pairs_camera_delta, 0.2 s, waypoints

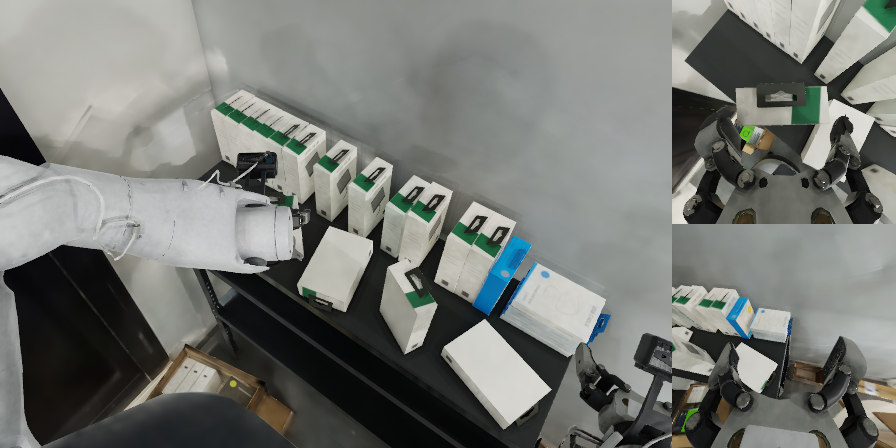R 381 181 575, 43 -49 76, 89 36 -27, 120. L -121 -14 875, -3 -12 99, 100 -4 3, 119. Camera 812, 0 -62 -78

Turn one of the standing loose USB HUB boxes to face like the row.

L: position x=+0 y=+2 z=+10 rotation rx=-0.2 ry=-0.1 rz=+0.2 grip=+1
